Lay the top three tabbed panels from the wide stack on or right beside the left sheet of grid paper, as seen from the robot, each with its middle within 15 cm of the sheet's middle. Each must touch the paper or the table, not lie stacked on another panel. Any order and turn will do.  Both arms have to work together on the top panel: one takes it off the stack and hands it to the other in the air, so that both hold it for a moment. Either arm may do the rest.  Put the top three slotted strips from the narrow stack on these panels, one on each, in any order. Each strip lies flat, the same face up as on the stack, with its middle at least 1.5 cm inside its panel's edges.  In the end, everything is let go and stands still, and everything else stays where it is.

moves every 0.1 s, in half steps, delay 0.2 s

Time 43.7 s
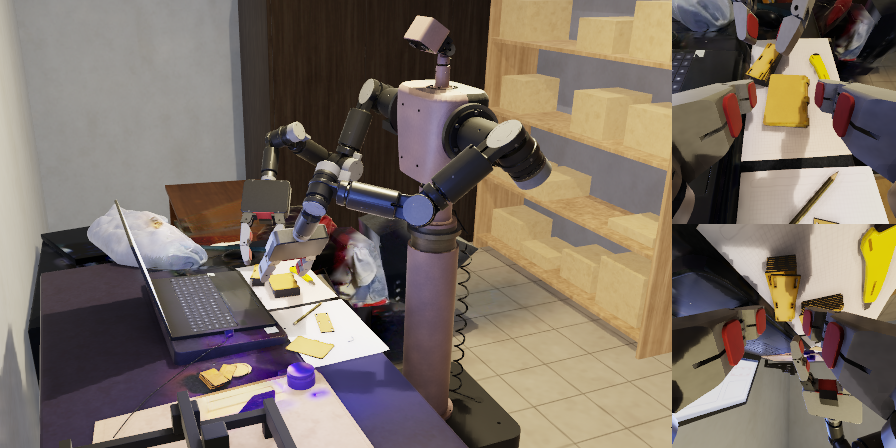C520 R443700716494571430599499490064e498653813 L461701694475571566594503533091e547630626

hold
hold
hold
hold
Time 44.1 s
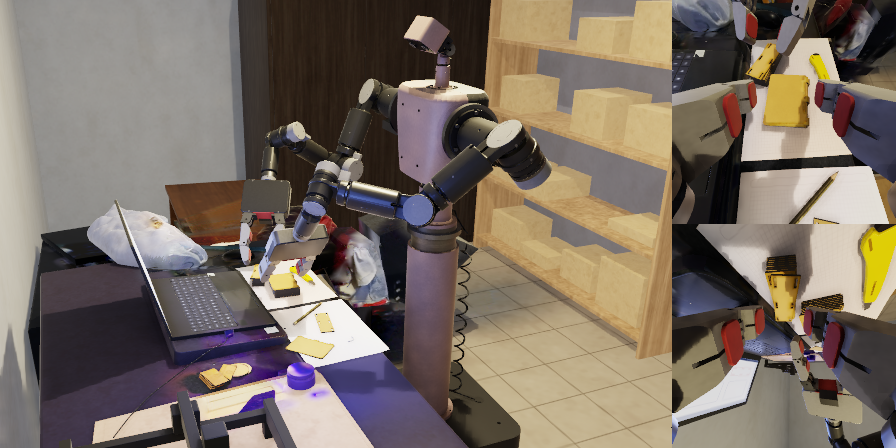C520 R443700716494571430599499490062e498653813 L461701694475571566594503533091e547630626

hold
hold
hold
hold
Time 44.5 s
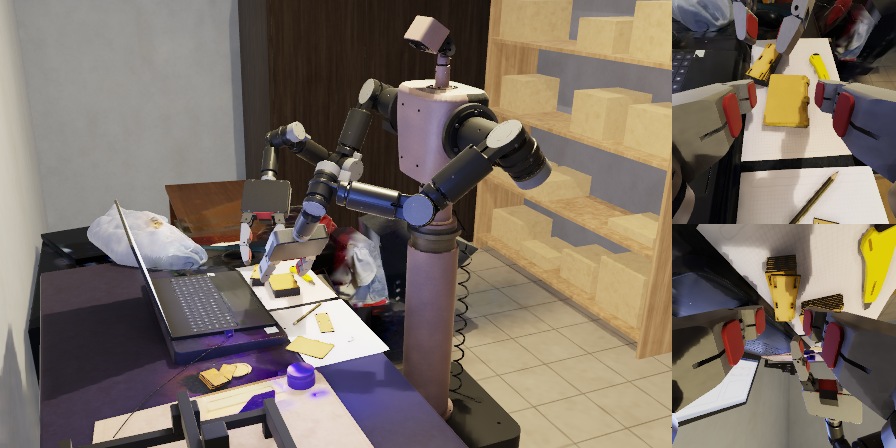C520 R443700716494571430599499490061e498653813 L461701694475571566594503533091e547630626

hold
hold
hold
hold
